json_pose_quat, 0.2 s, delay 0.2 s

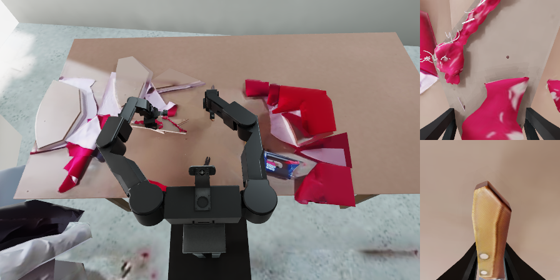R 624 -41 35, 9 0 -100, 0 100 0, 27. L 538 292 40, 1 -16 -99, -100 -4 -1, 68. Camera -193 -36 1201, 47 1 -88, -1 -100 -2
{"right": {"position": [0.624, -0.041, 0.035], "rotation": [0.047, -0.002, 0.999, -0.002], "gripper": 0.027}, "left": {"position": [0.538, 0.292, 0.040], "rotation": [0.053, 0.717, -0.692, 0.059], "gripper": 0.068}}

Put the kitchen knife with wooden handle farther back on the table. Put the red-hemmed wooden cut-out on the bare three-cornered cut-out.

{"right": {"position": [0.625, -0.045, 0.015], "rotation": [0.047, 0.011, 0.999, 0.000], "gripper": 0.000}, "left": {"position": [0.537, 0.283, 0.033], "rotation": [0.062, 0.714, -0.695, 0.060], "gripper": 0.028}}
